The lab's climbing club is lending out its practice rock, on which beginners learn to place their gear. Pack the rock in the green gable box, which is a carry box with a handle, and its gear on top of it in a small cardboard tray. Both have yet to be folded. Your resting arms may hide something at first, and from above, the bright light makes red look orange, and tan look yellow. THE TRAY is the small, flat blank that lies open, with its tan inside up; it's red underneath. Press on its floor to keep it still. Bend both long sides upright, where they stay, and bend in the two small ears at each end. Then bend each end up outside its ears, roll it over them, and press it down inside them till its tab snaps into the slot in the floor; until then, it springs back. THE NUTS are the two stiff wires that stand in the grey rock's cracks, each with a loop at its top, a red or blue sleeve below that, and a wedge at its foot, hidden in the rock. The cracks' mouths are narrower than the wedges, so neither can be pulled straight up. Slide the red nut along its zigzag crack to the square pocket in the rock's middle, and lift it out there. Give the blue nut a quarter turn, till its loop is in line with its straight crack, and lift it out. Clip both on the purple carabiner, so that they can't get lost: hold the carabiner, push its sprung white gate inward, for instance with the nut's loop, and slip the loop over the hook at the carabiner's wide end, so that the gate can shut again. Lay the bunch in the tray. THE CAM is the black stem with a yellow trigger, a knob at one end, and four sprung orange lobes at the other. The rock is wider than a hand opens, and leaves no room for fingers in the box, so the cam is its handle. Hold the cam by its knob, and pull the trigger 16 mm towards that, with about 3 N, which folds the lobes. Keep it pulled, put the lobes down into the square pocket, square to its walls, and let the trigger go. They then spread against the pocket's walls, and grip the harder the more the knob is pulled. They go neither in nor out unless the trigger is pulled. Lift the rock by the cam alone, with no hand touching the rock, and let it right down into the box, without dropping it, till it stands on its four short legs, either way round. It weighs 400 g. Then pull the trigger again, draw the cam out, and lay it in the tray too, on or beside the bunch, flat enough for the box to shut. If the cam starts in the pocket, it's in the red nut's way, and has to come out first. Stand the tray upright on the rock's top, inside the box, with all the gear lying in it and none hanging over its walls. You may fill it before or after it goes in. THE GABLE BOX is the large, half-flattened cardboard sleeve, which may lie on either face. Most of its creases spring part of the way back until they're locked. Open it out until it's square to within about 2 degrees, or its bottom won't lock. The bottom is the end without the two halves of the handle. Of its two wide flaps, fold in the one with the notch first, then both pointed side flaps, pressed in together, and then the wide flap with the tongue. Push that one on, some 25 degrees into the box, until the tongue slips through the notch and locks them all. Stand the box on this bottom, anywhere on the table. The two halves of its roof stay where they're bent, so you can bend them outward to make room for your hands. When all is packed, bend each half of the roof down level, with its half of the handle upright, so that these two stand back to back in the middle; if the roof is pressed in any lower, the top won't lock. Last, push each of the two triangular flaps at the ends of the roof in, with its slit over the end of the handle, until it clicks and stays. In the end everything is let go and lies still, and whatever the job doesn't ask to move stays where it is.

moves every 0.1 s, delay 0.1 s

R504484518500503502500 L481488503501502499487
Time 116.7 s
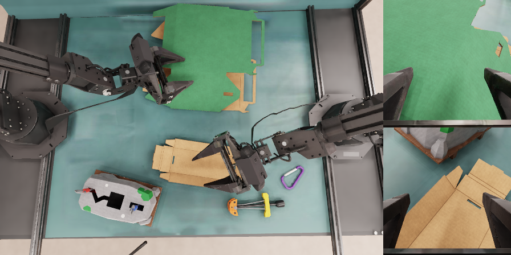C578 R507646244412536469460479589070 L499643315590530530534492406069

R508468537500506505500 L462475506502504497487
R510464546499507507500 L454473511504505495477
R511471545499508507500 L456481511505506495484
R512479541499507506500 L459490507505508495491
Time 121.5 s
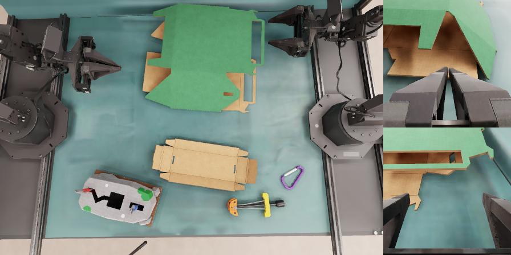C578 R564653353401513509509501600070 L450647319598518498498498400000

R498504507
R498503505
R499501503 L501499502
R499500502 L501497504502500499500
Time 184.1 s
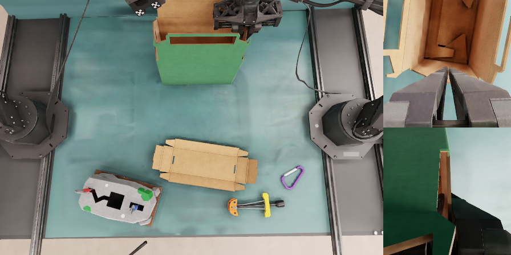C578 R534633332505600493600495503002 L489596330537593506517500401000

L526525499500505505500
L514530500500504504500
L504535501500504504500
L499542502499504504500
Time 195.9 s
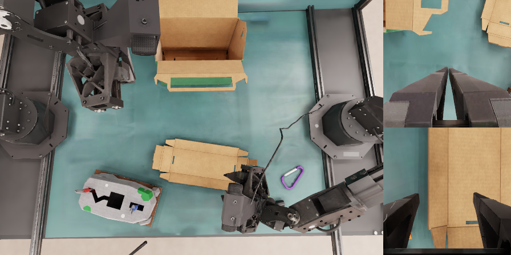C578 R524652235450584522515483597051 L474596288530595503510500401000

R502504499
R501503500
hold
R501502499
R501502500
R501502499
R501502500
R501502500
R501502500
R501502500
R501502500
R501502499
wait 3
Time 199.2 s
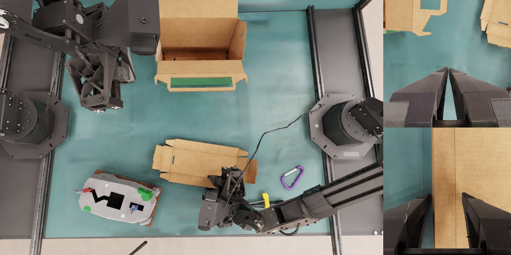C578 R515665237453581535516469594029 L474595287530595503510500400000

R500493509499502501486
R500493511499501501478
R500492511499501502485
R500495510499502501491
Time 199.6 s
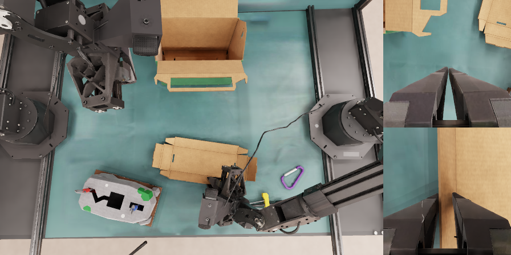C578 R514664238452580535516469594007 L474596288530595503510500400000

R503500506
R502500505
R503501505
R503500506491502501499
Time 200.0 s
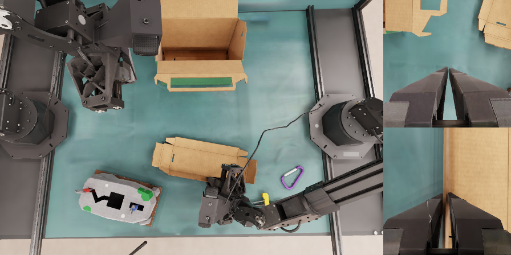C578 R514664239451580535516469594003 L474596288530595503510500400000

R503500506483501502499
R503501507479502503499
R503502506479502503499
R504502505482502502499
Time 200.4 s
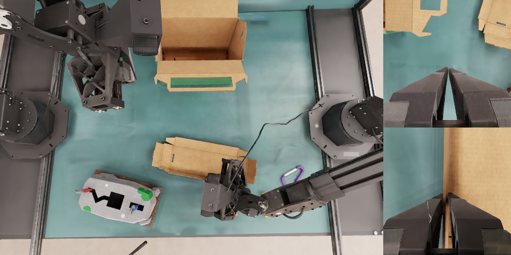C578 R514663240449583520516486598003 L474596288530595503510500400000

R504502505485501502499
R504503509491499500499
R504502512496497499499
R505503516500496499499
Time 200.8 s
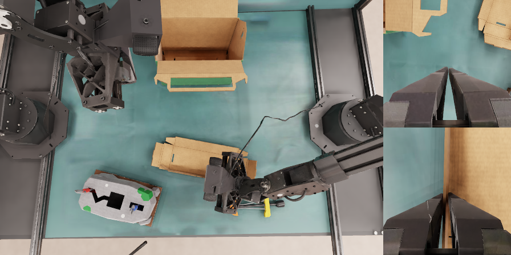C578 R514663240446584506515502599002 L474596288530595503510500400000

R505502519501496499499
R504503521501496499499
R504503522501496499499
R504503518
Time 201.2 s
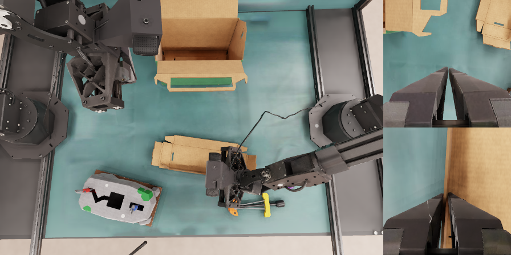C578 R515663243446584502507502600002 L474596288530595503510500400000

R503502514
R503502511
R503502510
R504502509501502498514
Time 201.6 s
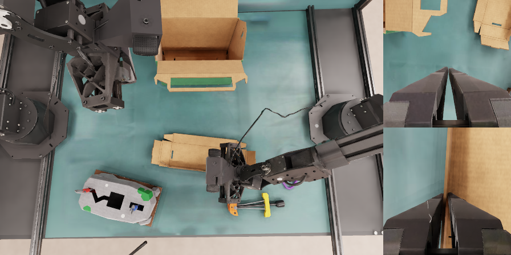C578 R515663245445584501505502600002 L474596288530595503510500400000

R504503510501502498511
R503503508501502499507
R503501506
R503501505
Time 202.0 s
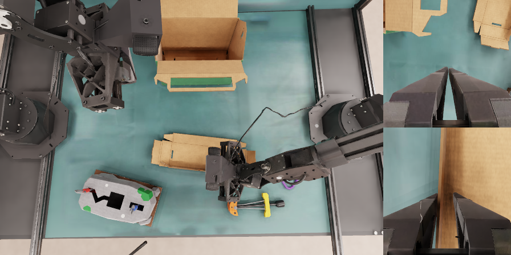C578 R515664246446584503506501600012 L474596288530595503510500400000

R503502504
R511503502 L495512492499503498514
R518502500 L489523484499506496508
R523501499500499499500 L485530478498508496505
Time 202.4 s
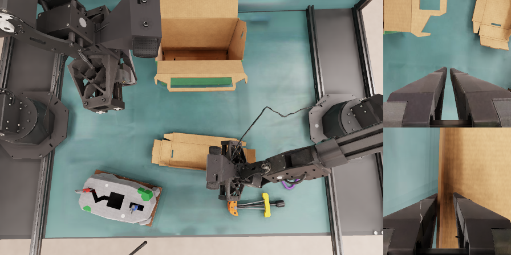C578 R516665247447584504508501600012 L474598287531595502509500400006

R522498497 L485532475498509496504
R521498499 L486534476498508496506
R522499500 L486535477498508496500
R515498500 L488537477498508497508
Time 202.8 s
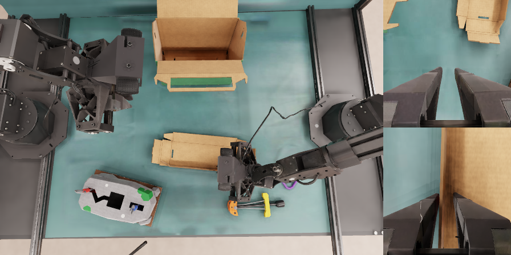C578 R523665246447585503507500600012 L470609279536593497500497400012

R509498501 L490538477498508497507
R504499502 L491538478498507498505
R503499502 L499539482498506499508
R503499501 L505540486499504500507
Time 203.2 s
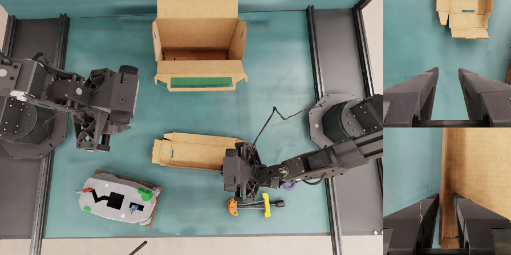C578 R525665246447585503506500600012 L467621272539592492492495400020

R504499502 L510543488499503502500
R503499501 L507534491499503502500
R503499501499501500488 L514529496499500500508
R503499501499501500488 L523528500498498498508
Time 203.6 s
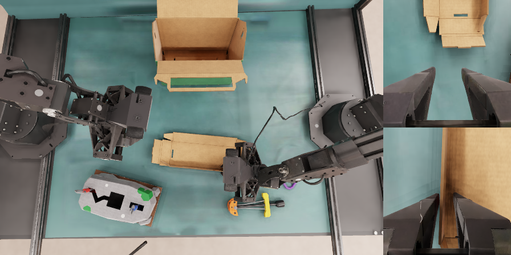C578 R525665246447585503506500600008 L471632268539591490489493401026

R503499501 L529529502498497497500
R503499501 L531528504499497495507
R503499501 L533527505499497494507
R503500501 L533525504499497494500
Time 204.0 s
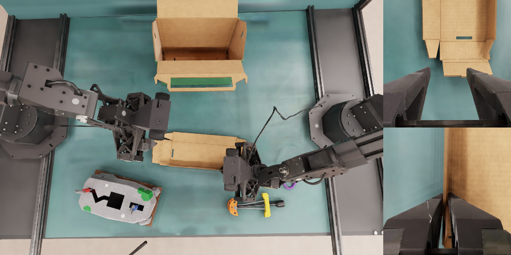C578 R525665246447585503506501600002 L481642268543590489492492401036

R502500501 L522516504499498496500
R502502501 L518513503500499496507
R502504501501500499499 L517513502500499496507
R502505501 L518513502500499496505
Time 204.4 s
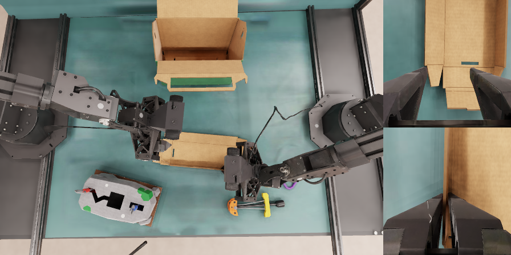C578 R526665246447585503507501600002 L489649269547587489494491401043

R502506501 L515511502500499497500
R503507501501500498499 L512509502
R503507502 L510507502500499498500
R502507502 L509506502
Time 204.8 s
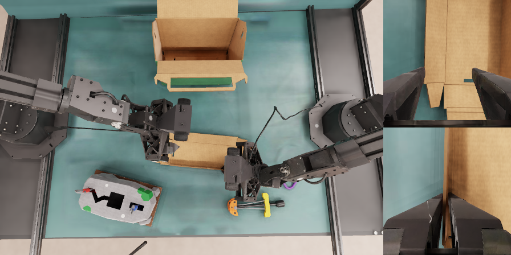C578 R526665246447584503507501600002 L493653269550586490494491401045

R503508502 L507504502500499498500
R500506501 L504502502
R498504501 L502500502
R497502500500500499499 L501498502
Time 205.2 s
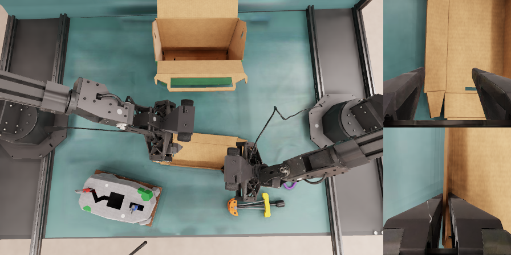C578 R526665246447585503507501600002 L495655269551586490495492401045

R497502500 L501499502
R497502500 L501499502
R497502500 L501499502
R497502500 L500498502
R497502500 L500498502
R497502500 L500498502
R498502501 L500498501
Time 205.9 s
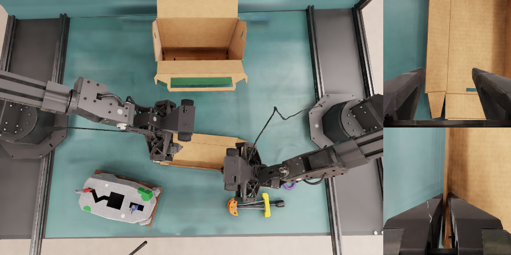C578 R526665245447585502507501600002 L495655269551586490495492400045

R498502501 L500498501
R499502501 L501498501
R500502502 L501498501
R500502502 L500498501
R500502502
R500502502
R500502502
R500502502 L501498501
R500502502
R500502502
R500502502
R500502502
R500502502 L501513505498502502500
R500502502 L503527509496504505500
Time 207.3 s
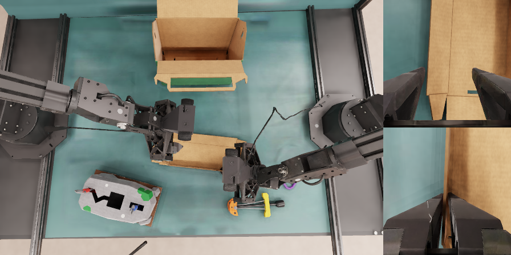C578 R525665245447585502507502600002 L496655269551585490494491401045

R500502502 L503532512495503506500
R500502502 L501524507488500505500
R500502502 L500517500482499503500
R500502502 L500513498478498503500
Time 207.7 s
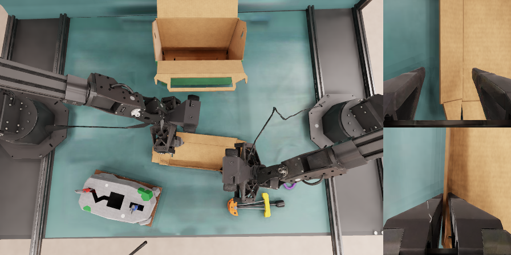C578 R525665245447585502507502600002 L496663272546587480489483402045

R500502502 L500510498476497503500
R500502502 L499507498484498502500
R500502502 L499504497492499501500
R501502503 L498504496497500501500
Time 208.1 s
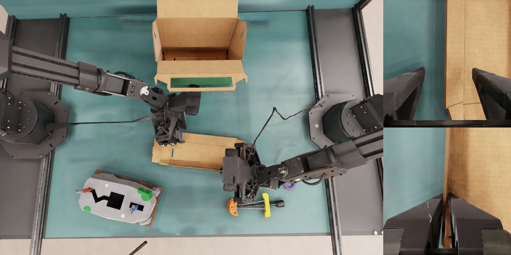C578 R525665245447585502507502600002 L497665273545581463492463408045

R500502503 L497505496
R500502502 L495507492499502502489
R500502502 L492510488499503503489
R501502502 L492511488499502503480
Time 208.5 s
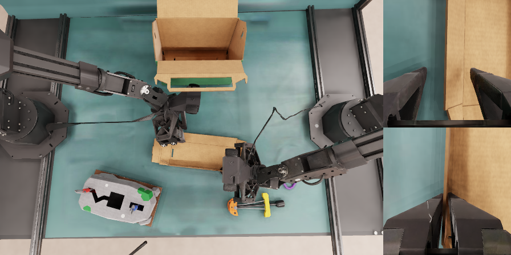C578 R525665245447585502507502600002 L497666273546581463493462408039

R501502502 L492510487499502503486
R500502503 L492507487499502502481
R501502502 L493504488499502502488
R501502502 L494501490500502501482
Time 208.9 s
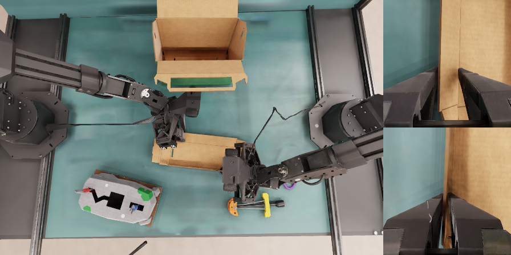C578 R525665245447585502507502600002 L497667271545581462493461408016

R501502502 L495499489500502500487
R501502502 L494501490500503501490
R501502502 L494504495
R500502503 L494505496
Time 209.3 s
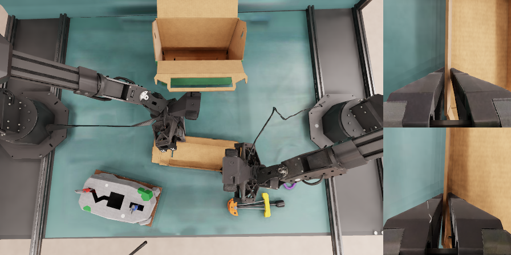C578 R525665245447585502506502600002 L497665269546580462492461408003

R501502502 L494504497
R501502502 L494504496508502501498
R500502503 L494504495516502500498
R501502502 L494503495521503499498
